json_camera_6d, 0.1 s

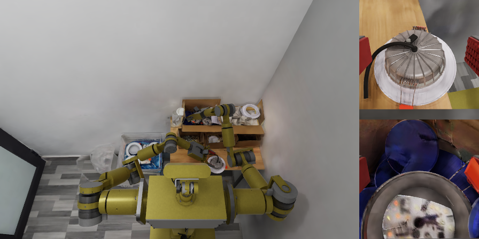R 86 -32 1412, -38 4 92, 79 -50 35, 82. L 219 259 1252, 77 46 43, -17 81 -55, 81. Camera 1258, 0 -56 -83
{"right": {"position": [0.086, -0.032, 1.412], "rotation": [-0.475, -0.866, -0.156, 0.793, -0.499, 0.350], "gripper": 0.082}, "left": {"position": [0.219, 0.259, 1.252], "rotation": [0.607, -0.352, -0.712, -0.175, 0.815, -0.553], "gripper": 0.081}}

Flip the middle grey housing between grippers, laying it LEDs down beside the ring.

{"right": {"position": [0.090, -0.029, 1.409], "rotation": [-0.478, -0.863, -0.161, 0.790, -0.503, 0.349], "gripper": 0.083}, "left": {"position": [0.219, 0.259, 1.252], "rotation": [0.608, -0.353, -0.711, -0.174, 0.815, -0.553], "gripper": 0.083}}
